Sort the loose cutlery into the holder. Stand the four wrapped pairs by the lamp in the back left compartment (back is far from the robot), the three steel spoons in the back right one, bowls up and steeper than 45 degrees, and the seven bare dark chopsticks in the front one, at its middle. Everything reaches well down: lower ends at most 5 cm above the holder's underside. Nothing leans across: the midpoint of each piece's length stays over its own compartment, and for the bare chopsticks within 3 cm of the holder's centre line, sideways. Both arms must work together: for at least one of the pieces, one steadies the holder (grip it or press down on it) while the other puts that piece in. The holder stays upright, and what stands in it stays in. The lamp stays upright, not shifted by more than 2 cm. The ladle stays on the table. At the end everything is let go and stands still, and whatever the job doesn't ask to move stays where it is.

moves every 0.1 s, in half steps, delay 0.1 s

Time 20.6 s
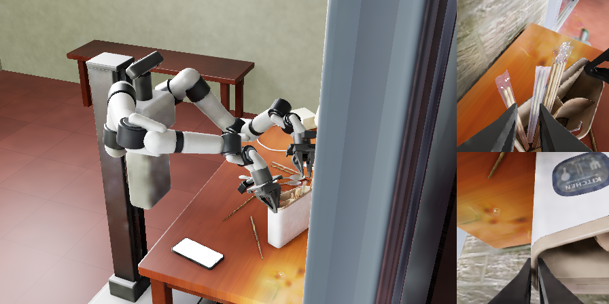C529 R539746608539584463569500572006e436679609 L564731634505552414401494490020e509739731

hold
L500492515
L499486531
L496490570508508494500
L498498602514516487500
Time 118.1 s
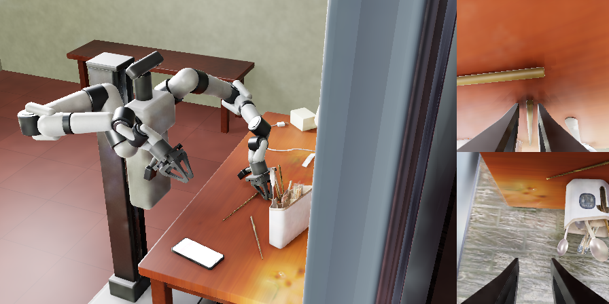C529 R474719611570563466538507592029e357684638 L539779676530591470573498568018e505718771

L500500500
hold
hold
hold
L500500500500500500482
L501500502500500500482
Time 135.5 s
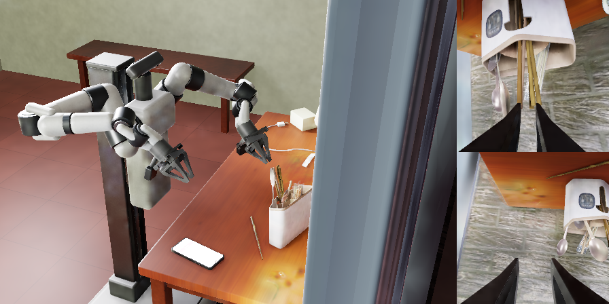C529 R475719611570563466538507592029e357684638 L534729646551563442582485556014e513714756

L471626509530542513500
L461612502531536525500
L462594498532530532505
L463580495532526536505e512482449
L475580487525518526500e508486455
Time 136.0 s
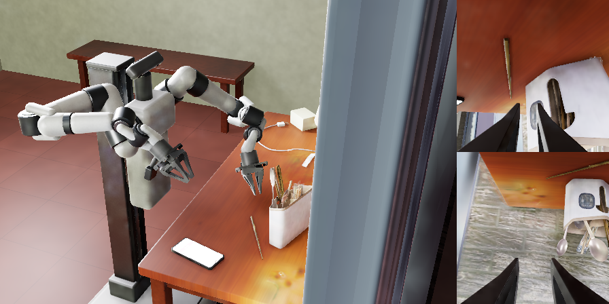C529 R475719611570563466538507592029e357684638 L525760649517585451598492520017e511727750

L494572481514510511500
L493558479505504506500
L488554488502502505500e500490489
L498526490e504478498
L510500498
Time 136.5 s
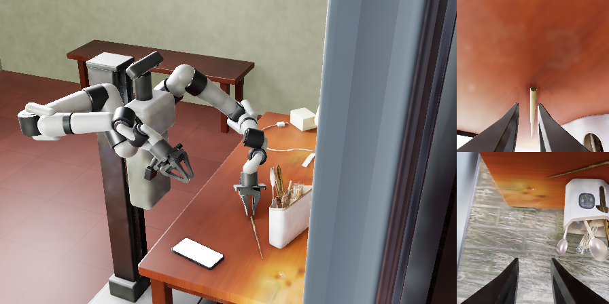C529 R475719611570563466538507592029e357684638 L521776645503591458599502512018e512726743

L516492502
L509500505
L508502503
L508502503
L504500500
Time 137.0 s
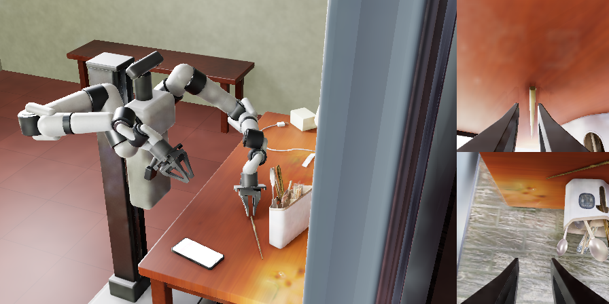C529 R475719611570563466538507592029e357684638 L522776645505590458599501512018e512725743

hold
hold
hold
L502506499
L502510499
L501510497e504476498
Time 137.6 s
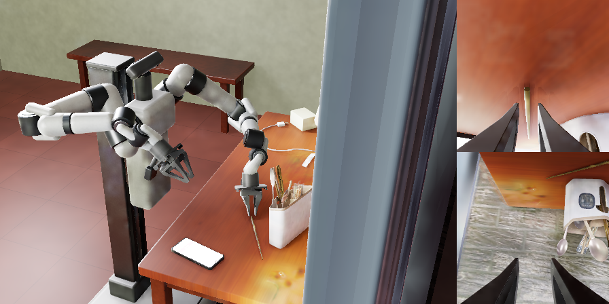C529 R475719611570563466538507592029e357684638 L523776645506591458599499513018e512724743

L498506496e505468498
L498504496
L504504498
L497510499
L497510499e502486499
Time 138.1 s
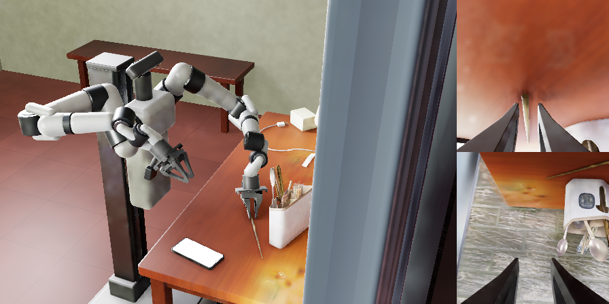C529 R475719611570563466538507592029e357684638 L523778645506591458599499513018e513721743

L496512500e502484499
L499508503
L499512503
L496512502
L500500500
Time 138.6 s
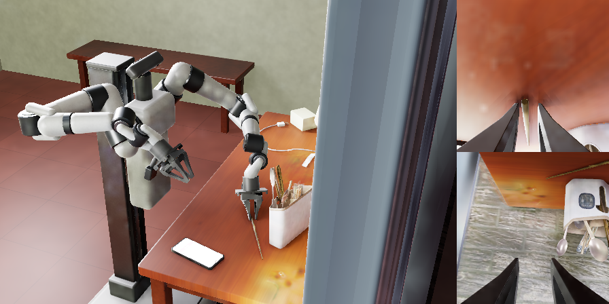C529 R475719611570563466538507592029e357684638 L523780645506591458599500512018e513720743

hold
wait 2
L498504501500500500482
L498504501500500500482
L500502500500500500493
L500502500500500500495
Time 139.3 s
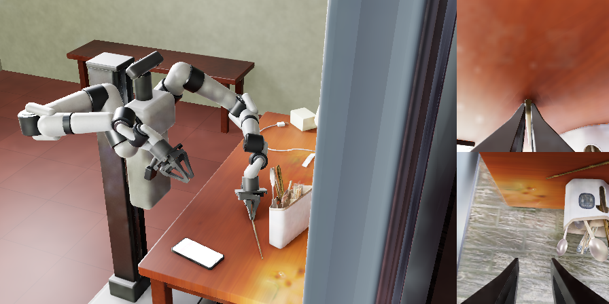C529 R475719611570563466538507592029e357684638 L523780645505591458599500512005e513719743

L501502502500500500495
L501502502500500500495
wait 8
L502484504
L501466506
L471442519499486513495
L446420526497476523495
L426432531498468534495
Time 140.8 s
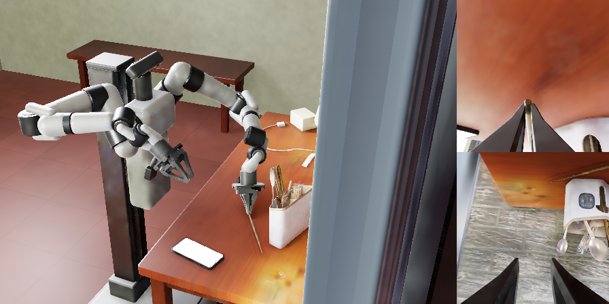C529 R475719611570563466538507592029e357684638 L518773647500591458598508519005e513717746

L424448532499462538495
L425448527500460539495
L427440522500460539495
L433436517500460539495
L435434516498460540495
